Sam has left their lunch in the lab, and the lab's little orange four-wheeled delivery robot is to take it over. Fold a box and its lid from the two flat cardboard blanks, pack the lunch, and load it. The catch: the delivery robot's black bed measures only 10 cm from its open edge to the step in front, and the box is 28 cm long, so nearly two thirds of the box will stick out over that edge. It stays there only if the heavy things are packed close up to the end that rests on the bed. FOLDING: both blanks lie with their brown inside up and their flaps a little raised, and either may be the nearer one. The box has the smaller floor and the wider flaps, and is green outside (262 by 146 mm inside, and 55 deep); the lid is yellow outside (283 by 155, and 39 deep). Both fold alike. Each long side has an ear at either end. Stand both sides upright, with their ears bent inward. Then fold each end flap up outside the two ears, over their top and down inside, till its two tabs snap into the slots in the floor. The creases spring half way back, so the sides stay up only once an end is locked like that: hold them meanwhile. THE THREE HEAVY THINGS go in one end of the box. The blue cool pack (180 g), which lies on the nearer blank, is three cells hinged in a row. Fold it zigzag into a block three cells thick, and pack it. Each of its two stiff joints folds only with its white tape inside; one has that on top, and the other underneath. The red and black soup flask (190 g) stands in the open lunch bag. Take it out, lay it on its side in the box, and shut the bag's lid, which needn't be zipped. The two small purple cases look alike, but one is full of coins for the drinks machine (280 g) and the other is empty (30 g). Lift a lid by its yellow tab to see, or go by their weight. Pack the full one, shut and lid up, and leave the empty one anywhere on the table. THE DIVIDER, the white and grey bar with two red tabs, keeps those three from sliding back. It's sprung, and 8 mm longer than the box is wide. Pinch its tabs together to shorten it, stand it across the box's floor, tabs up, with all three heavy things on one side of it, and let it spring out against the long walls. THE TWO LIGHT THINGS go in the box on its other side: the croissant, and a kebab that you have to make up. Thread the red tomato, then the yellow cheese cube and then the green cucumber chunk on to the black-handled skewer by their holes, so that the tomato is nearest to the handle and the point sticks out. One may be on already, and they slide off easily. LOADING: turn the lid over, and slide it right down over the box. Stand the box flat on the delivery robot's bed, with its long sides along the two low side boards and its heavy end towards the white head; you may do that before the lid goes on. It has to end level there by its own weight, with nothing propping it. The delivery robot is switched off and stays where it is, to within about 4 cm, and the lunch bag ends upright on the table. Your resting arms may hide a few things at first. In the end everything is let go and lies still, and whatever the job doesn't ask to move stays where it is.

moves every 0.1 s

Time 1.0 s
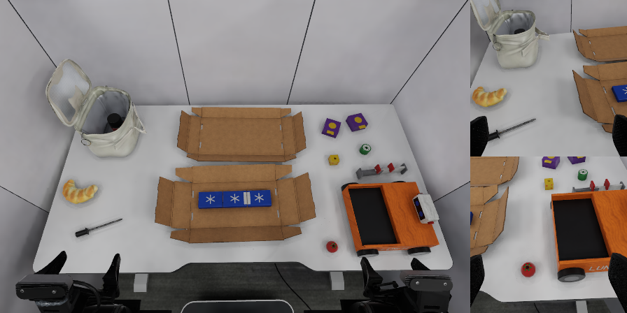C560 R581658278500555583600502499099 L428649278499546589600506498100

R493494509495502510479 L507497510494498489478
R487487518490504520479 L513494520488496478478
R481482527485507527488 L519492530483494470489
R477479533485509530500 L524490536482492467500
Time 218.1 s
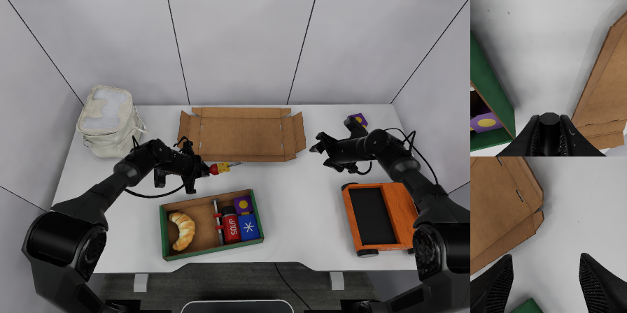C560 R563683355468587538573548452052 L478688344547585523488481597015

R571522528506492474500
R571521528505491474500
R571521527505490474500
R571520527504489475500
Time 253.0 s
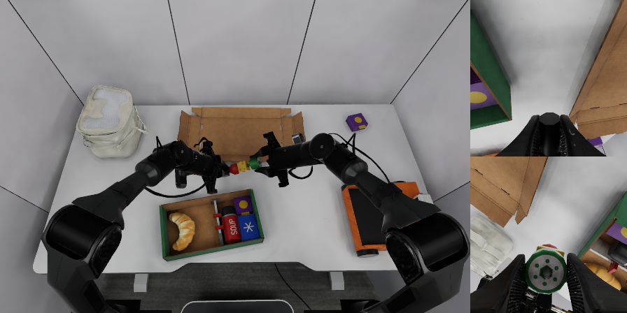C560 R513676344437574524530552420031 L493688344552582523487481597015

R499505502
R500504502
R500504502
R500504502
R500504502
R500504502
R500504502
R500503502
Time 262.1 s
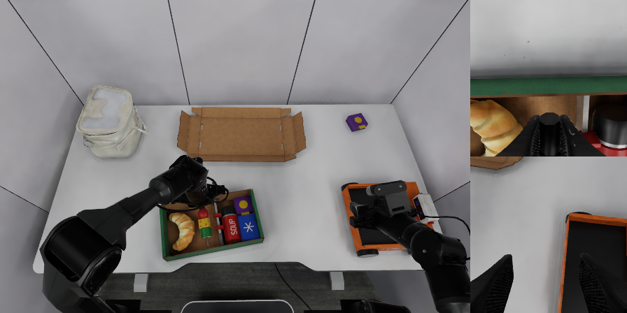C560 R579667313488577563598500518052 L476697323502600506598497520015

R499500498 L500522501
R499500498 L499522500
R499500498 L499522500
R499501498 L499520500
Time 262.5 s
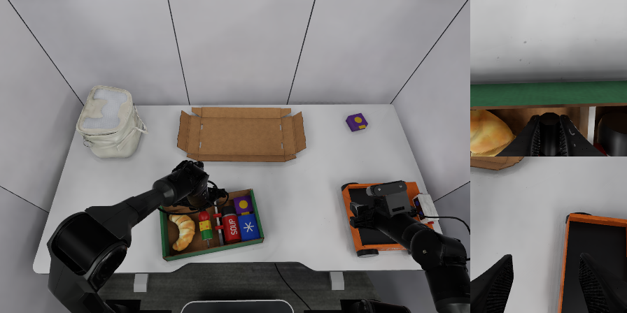C560 R579667313488576563598500518052 L476701323502600507598497520015

R499501498 L499518500
R499501498 L499516500
L499515500
L498513500
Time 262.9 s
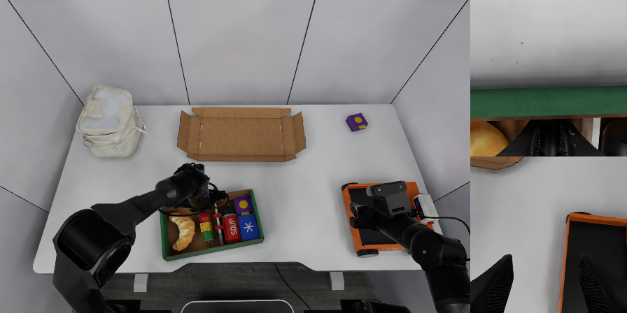C560 R579667312488576563598500518052 L476705323502600507598497520015

L498513500
L498513500
L498512500
L498510500
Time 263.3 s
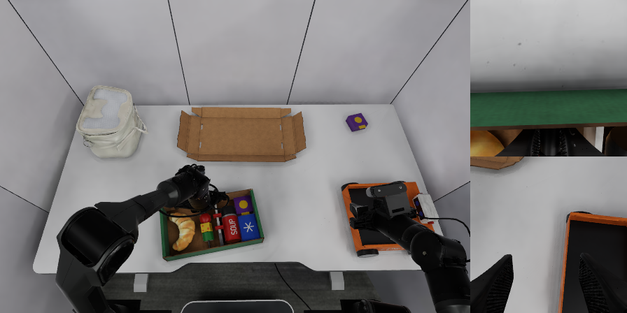C560 R579667312488576564598500518052 L476708323502600507598497520015

L498508499
L497507499
L497506499
L497506499
L497506499
L498506499
L497506499
L498506499
L498506499
L497506499
L498506499
L498506499
L498506499
L498506499
L497506499
L498505499
R478508504492495503495 L498505499499500501514
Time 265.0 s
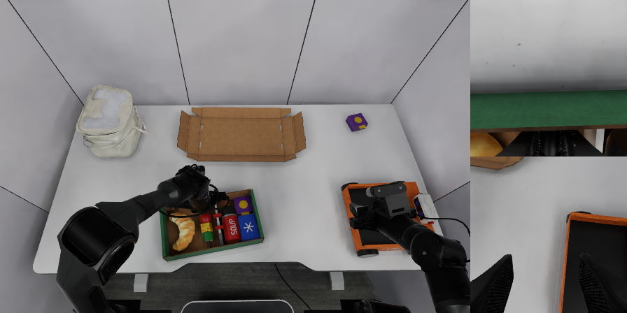C560 R578667312487576563598501519051 L476708323502600507598497520016

R456516508484490506495 L498505499499500501514
R441521511478490505492 L498502499499500501511
R439524512476491502492 L499496500
R439524513478495498492 L499485500
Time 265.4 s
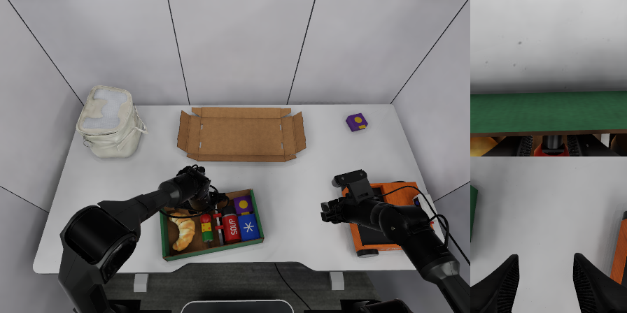C560 R561673314476586545595511529042 L476709323501600506598498520028

R439525513480497495493 L499475500
R439524514484500493495 L499464500500501500500
R440524514486502491500 L499456499500503499500
R440524515490504491500 L496462492499513497500
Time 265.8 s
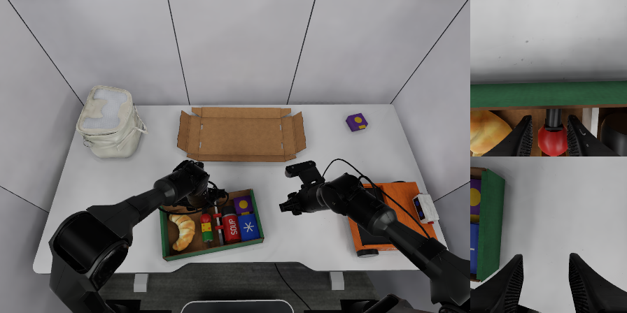C560 R537682319482595524595511530035 L475700322501600506598498518028

R440524515493506491500 L493471485497522495500
R440524515497509491500 L491483478497531493500
R440524515500511492500 L488491472496535492500
R461516511501508494500 L487495469497538490500
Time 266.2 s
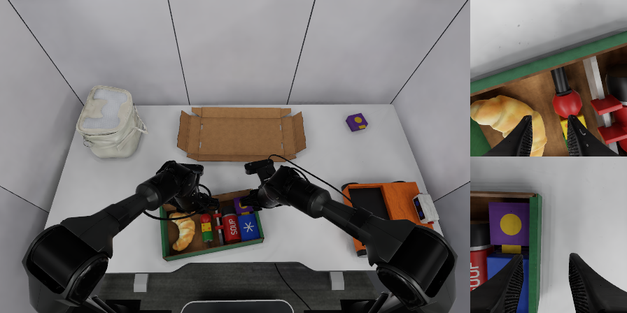C560 R516690322491597521597504522035 L472696316508600500599492486028

R483509507501505496500 L488495470499538489500
R498502505501502497500 L490495471502538488500
R503500504501502497500 L491495473505537487500
R502500504 L491495474507535486500
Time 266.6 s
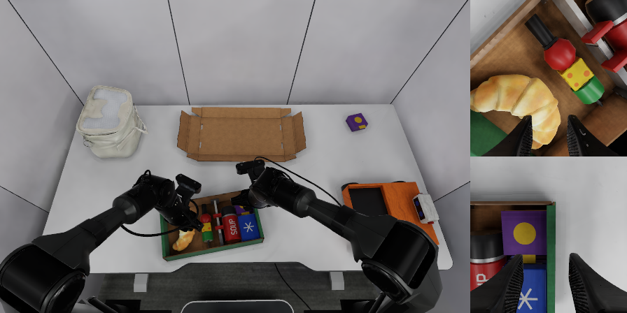C560 R514692323493597522598503520035 L467695305518598495583482447028

R502501504 L491495475509534486500
R502501504 L491495475511534486500
R502501503 L491495475513533487500
R502501503 L491495475516532487500
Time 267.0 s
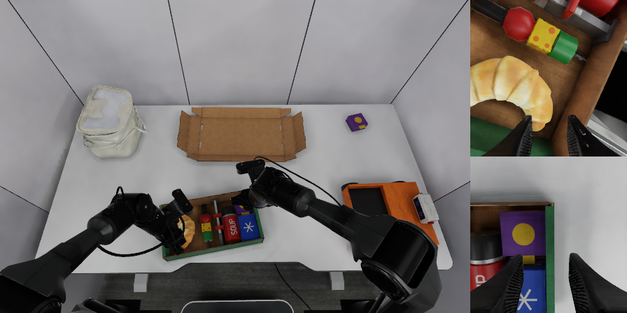C560 R514692323493597522598502519035 L463695297528596495559479422028

R502501503 L491496475518530488500
R502501503 L491496475521529489500
R502501503 L491496476524528490500
R502501503 L495496485518519493500
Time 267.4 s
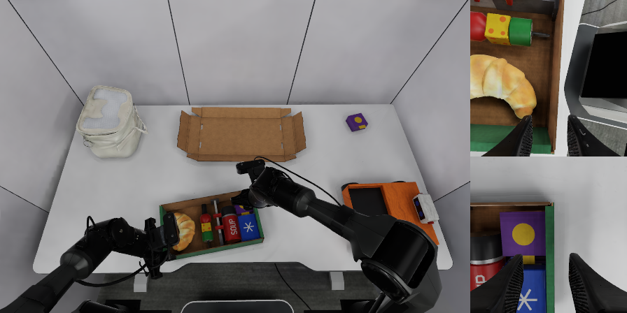C560 R514692323494597522598502519035 L459695287539592504524494403028

R502501503 L500496494510510495500
R501500503 L503496501504502497500
R501500502 L503496502502500497500
L503496502
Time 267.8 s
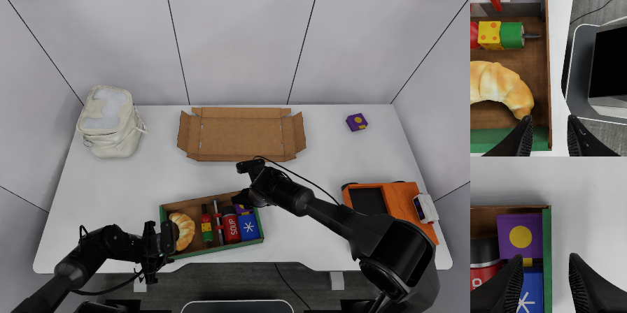C560 R514692324495597522598501519035 L458695286541591507519499402028

L503496501
L503496501
L502496501
L503496501
L503497501
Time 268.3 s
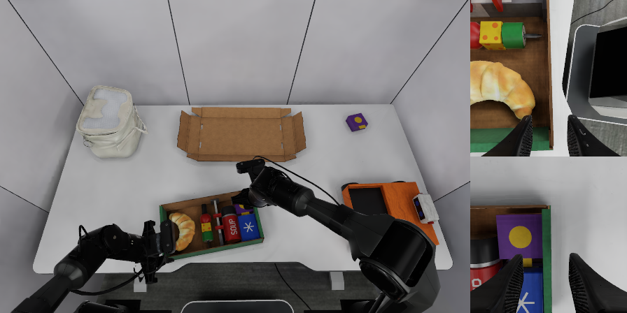C560 R514692324495597522598501519035 L458695286541591507519499402028

L503496501
L503496500
L503497500
L503497500
L503497501
L503497500
L503497500
L503497500
L503497500
L503497500
L502497500
L501498500
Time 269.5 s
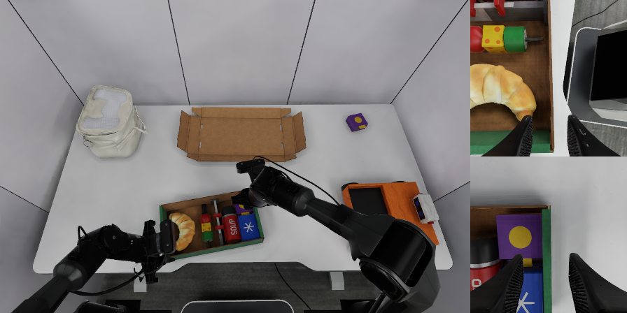C560 R514692324495597522598500519035 L459694287543590508519500402028

hold
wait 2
R499508502500500500495 L504507500
R499515504500499500495 L507514500
R499514503500500501495 L506513501
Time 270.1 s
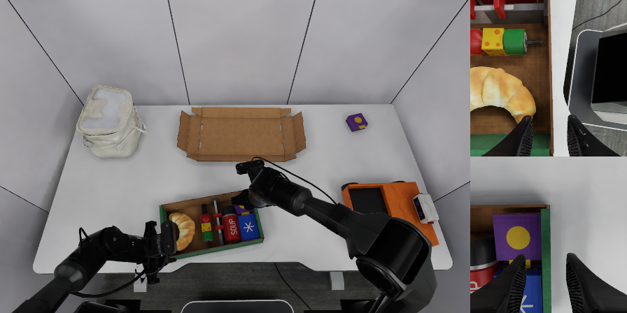C560 R514694324496598522598500519031 L460695287544590509519501402028

R498514504 L506514502
R499514504 L506514501
R500515504 L506514501
R501512503 L505511501
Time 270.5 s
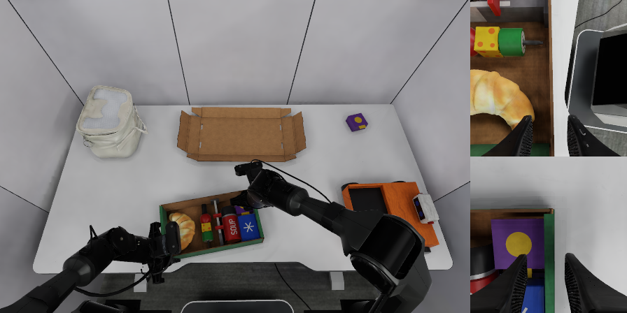C560 R513698325495598522598500520029 L462699287544590509520500402028

R501511503 L504510500
R501510503 L504510499
R501511503 L504511499
R501512503 L504511499
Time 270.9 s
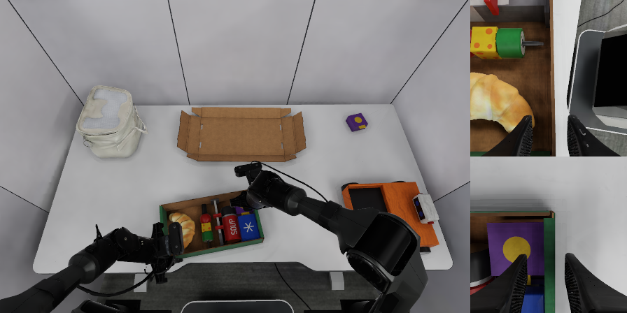C560 R513700325495598522598500520029 L463702288544590509520500402028

R501511503 L504510500
R501508502 L502507499
R501505501 L501505499
R502503501 L501504498
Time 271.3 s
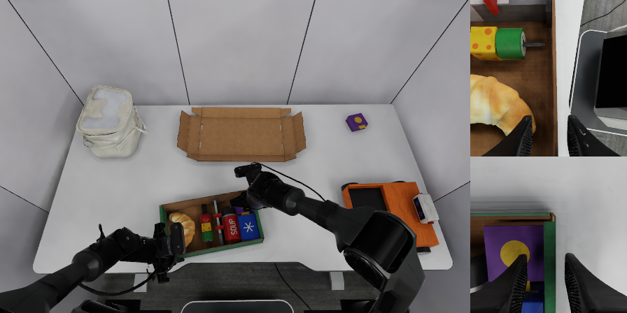C560 R513702325495597522598500520029 L463703288544589510520501402028

R502502501 L501503498
R502502501 L500503498
R501503501 L500503498
R501502501 L500503498
R501502501 L500503498
R501502501 L500503498
R501502501 L500503498
R501502501 L500502498
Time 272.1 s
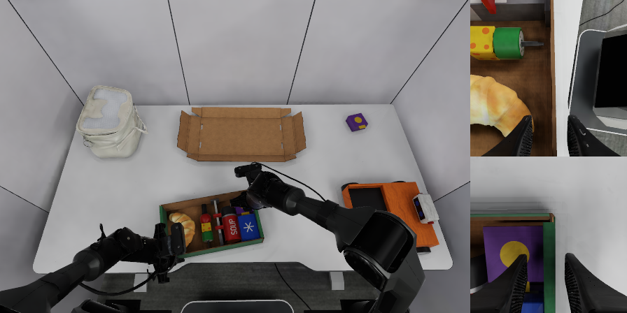C560 R513702326495597522598501519029 L464704288543590509520500402028

R501502500
R501502500
hold
hold
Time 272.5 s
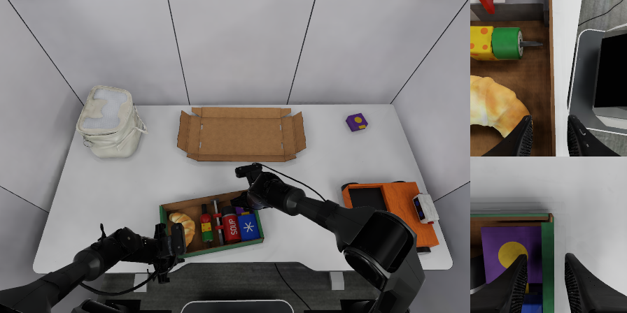C560 R513703326495597522598501519029 L464704288543590509520500402028

R500500500500500500472 L500501500499500501472
R501500500500500500472 L500501500499500501472
R501500500500500500486 L500501500500500501486
R500500500500500500492
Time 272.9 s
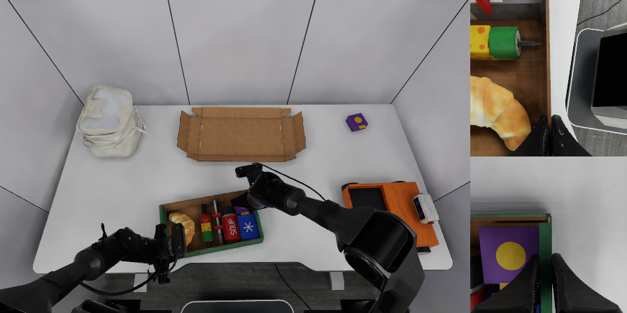C560 R514703326495597522598501519009 L464704287543590508520499402003

R500500500500500500492
R500500500500500500492
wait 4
R500493500 L501493501
R501486500 L501486501
R502479500 L502480501
R501473500 L502476501
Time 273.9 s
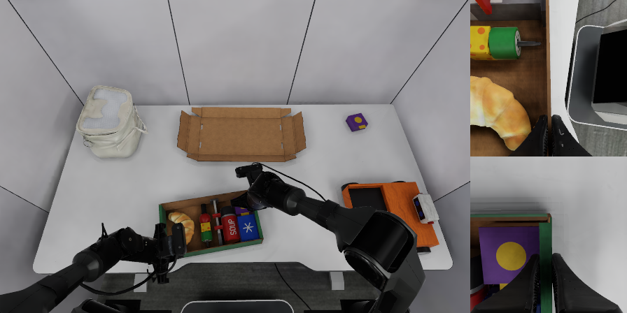C560 R514702325495598521598501518009 L463702287541591507519500402003

R504467501 L505474501
R506463504 L507472504
R512461504 L513471505
R516460505 L517470506501499498498
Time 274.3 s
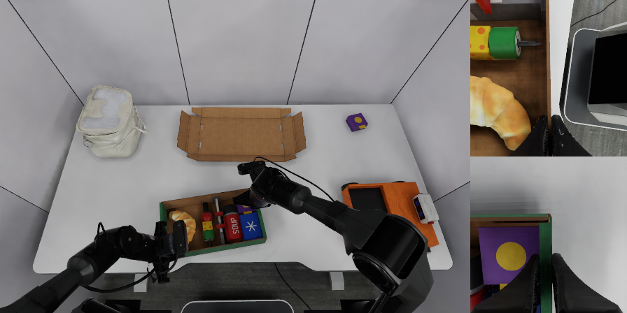C560 R516696325496598520598500518009 L466695287541591506518498402003

R526461504503500501492 L526470506501500498498
R533462502503501501492 L532470505
R530468501503501501492 L529475504501501498498
R532470501 L531476504
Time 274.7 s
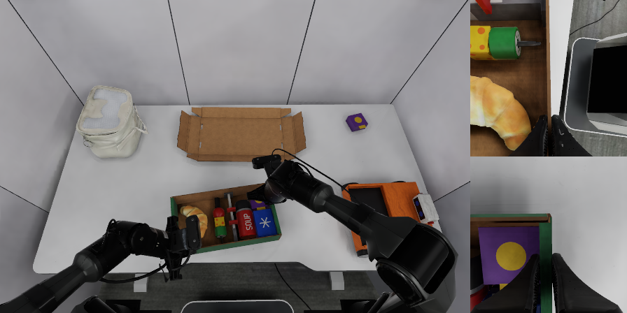C560 R526689325497598520599499517009 L475688288542590506517499401003

R535471501502501502492 L534476505501501498498
R533472502 L532477505
R535473502503501501492 L534478505501501499498
R538474501503501501492 L537479505
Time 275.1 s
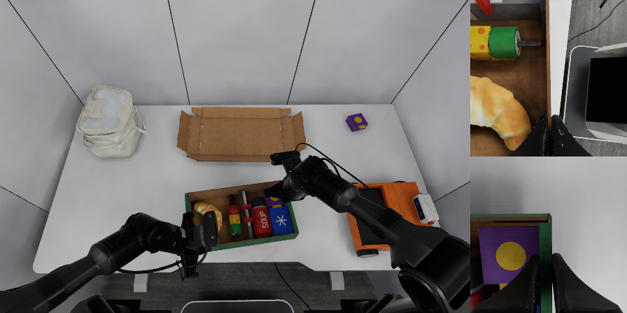C560 R537684325497598520599499515009 L485684288543590505515499401003

R537477501503501501492 L536481505501501499498
R539479501503502501492 L537484505501502498498
R540481501503502501492 L539487506
R543483500503502501492 L541487506501502499498
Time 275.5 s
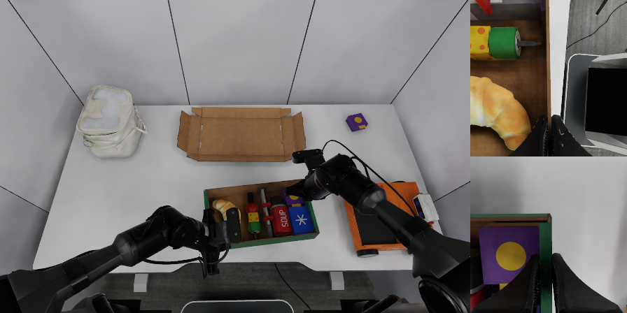C560 R550681324498598520599499512009 L497681289543590504513498401003

R544483501503502501492 L542488505
R544484501503502501492 L542489505501502499498
R544485501503502501492 L542490505
R529486501503501502492 L528491504
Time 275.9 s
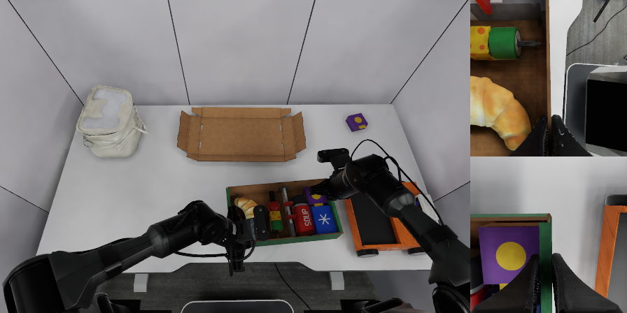C560 R564680324499598519599499510009 L511680291543590503511498401003

R529486500503501502492 L528491504501502499498
R533486500504502501492 L531491505
R541486500504502501492 L539490506501502499498
R529486502504501501492 L528491504
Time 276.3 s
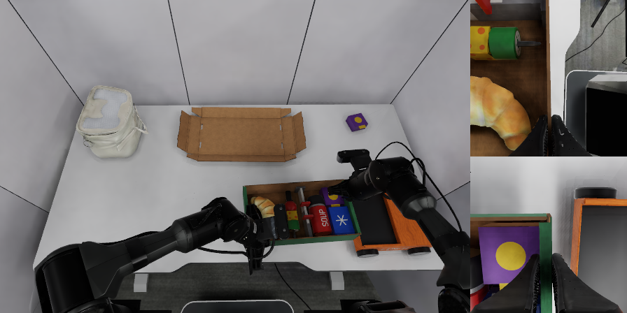C560 R575680324499598519600499508009 L520680291544590501508497400003

R528486502504501501492 L528491505501501499498
R532485502504501501492 L531490505501501500498
R540485501504502500492 L539489506501502499498
R528485502504501500492 L528490504
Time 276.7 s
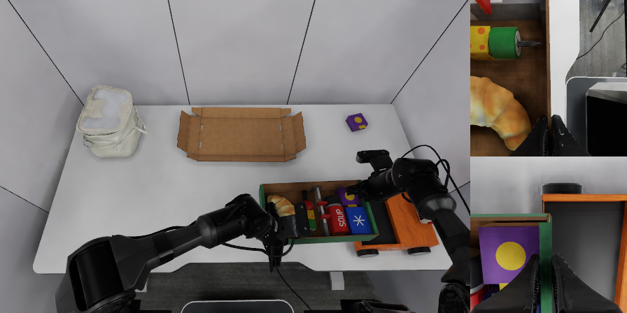C560 R587680323500598519600499505009 L533680292544590500506497400003

R525485503504501500492 L525490504
R524484504504500501492 L524490505502501500498
R525484504505500501492 L525490505
R521484505505500500492 L521491505
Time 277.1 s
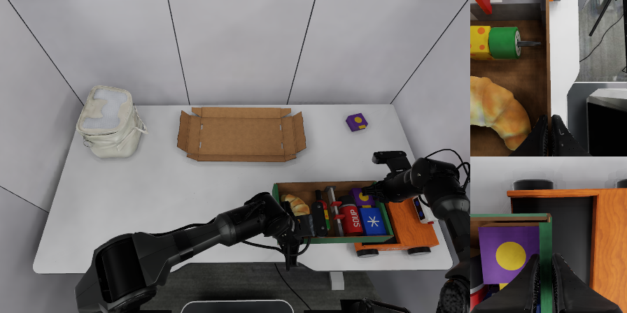C560 R596680322500598519600499503009 L541679292543590500504498400003

R516486506504499500492 L517492504
R512487507504499501492 L514493505
R510488507504499501492 L512493505
R506487507504499501492 L507494505
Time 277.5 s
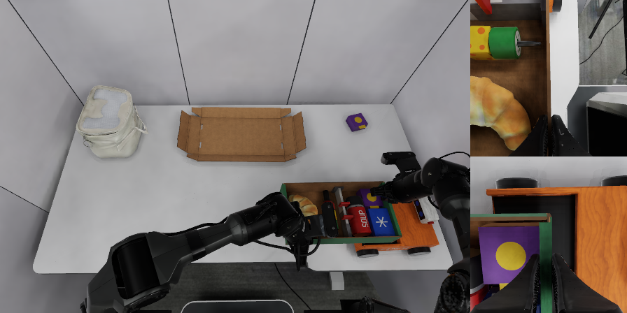C560 R601680322500598519600500503009 L546680292543590499503498400003

R505487508504499500492 L506493505
R505487508504499500492 L507493506
R507487508504499500492 L508494506
R507487507504499500492 L509494505
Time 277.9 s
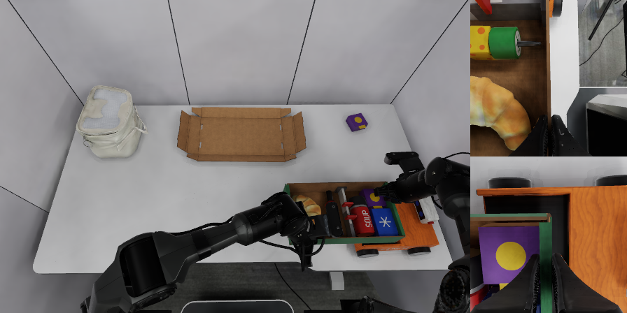C560 R604681323500598519600500503009 L548680292543590499504497400003

R504487507504499501492 L506494505
R501486507504499501492 L503493506
R499486507505499501492 L500493506
R498485507505499500492 L500493506
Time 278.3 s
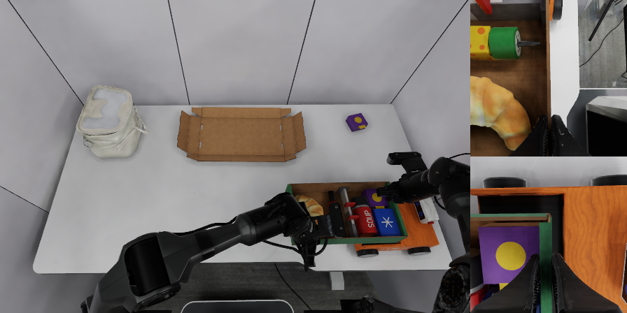C560 R605681323499598519600500503009 L549680292543590499504497400003

R498485507505499500492 L499493506
R498486507504499500492 L499492506
R498485507504499500492 L500493506
R498485507504499500492 L499493506
R498485507504499500492 L500493506
R498485507505500500492 L500493506
R498485507505500500492 L499493506
R498487507504500500492 L499493505
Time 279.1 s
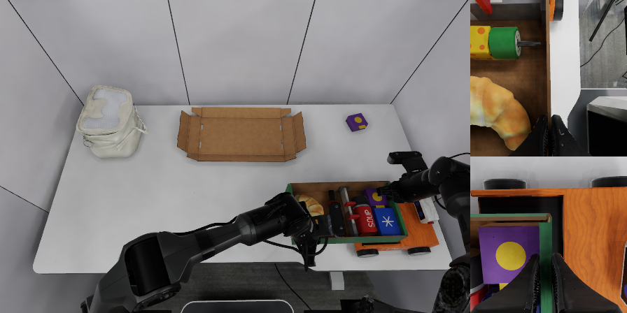C560 R605680323499598519600500504009 L549680293543590500504498400003

R498487506504500500492 L499493505
R498487506504500500492 L499493505
R498488506504500500492 L499493505
R498488506504500500492 L499494505
R498488506504500500492 L499494504
R498488505504500500492 L499494504
R498488505504500500492 L499494504
R499489504503500500492 L499495504
R499490504503500500492 L499495503
R499490504503500500492 L499495503
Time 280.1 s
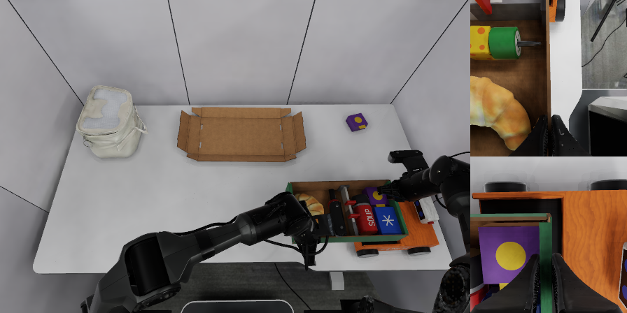C560 R605680323499598520600500504009 L550680293543590500504498400003

R499491504503500500492 L499496503
R498491504503500500492 L499496503
R498491503503500500492 L499496502
R499491503503500500492 L499496503
R499491503503500500492 L499496502
R499491503 L499496502
R501494504 L501500503
R503497504 L504503503
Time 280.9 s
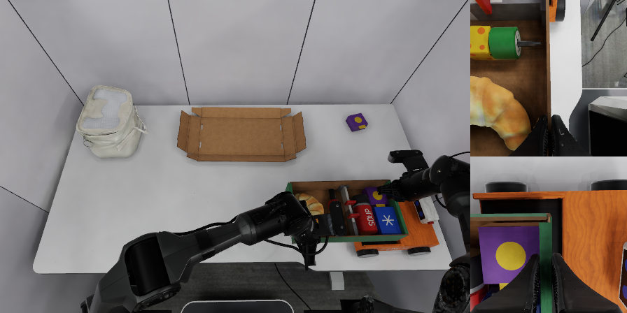C560 R605680323499598520600500504009 L550680293543590500504498400003

R504500505 L506505504
R506503505 L507508504
R505505505 L508510503
R505506505 L508511503
